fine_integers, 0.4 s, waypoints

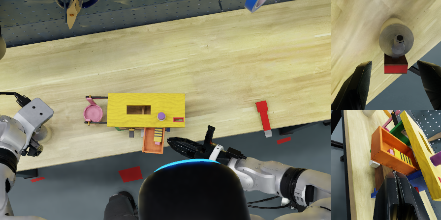R 192 8 86, 49 83 -25, 70 -21 68, 0. L 228 315 58, 0 0 -100, -73 -68 0, 55. Camera 103 32 1029, 17 -2 -99, -11 -99 0
19172,756,8580,-14533,-18701,-18142,0,22774,31491,5796,-28780,12495,-21,5475

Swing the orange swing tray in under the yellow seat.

19142,1329,8542,-14950,-18577,-18276,0,22831,31496,5830,-28794,12485,-56,5510
